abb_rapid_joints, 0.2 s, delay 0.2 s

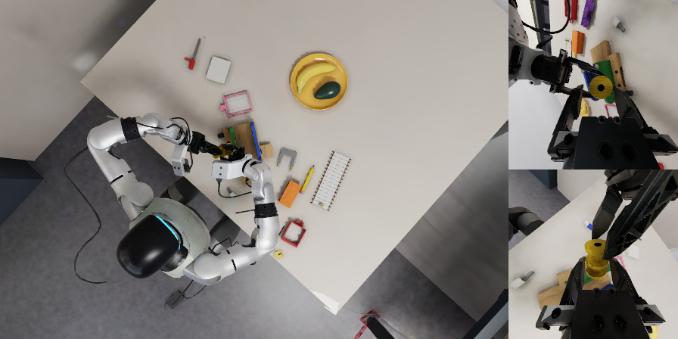R joints -67 -30 59 15 23 -6 62, 268 76 139, -18 76 -62, 71 54 46, 39. L joints -53 92 -55 -19 -3 -33 -38, 249 94 158, 28 -67 -69, -34 61 -72, 50. Camera 266 -65 1327, 3 3 -100, 71 -70 0
T_ROB_R: MoveAbsJ [-67.3,-30.4,59.1,15.0,22.7,-6.5,62.3], vmax, fine, tool0;
T_ROB_R: g_MoveTo 39.3;
T_ROB_L: MoveAbsJ [-52.5,91.7,-55.0,-18.9,-3.5,-33.5,-37.8], vmax, fine, tool0;
T_ROB_L: g_MoveTo 50.5;

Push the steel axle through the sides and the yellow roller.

T_ROB_R: MoveAbsJ [-69.0,-30.6,58.9,14.3,22.7,-5.4,62.9], vmax, fine, tool0;
T_ROB_R: g_MoveTo 0.0;
T_ROB_L: MoveAbsJ [-53.3,100.9,-53.9,-14.6,-13.2,-41.9,-40.3], vmax, fine, tool0;
T_ROB_L: g_MoveTo 50.0;
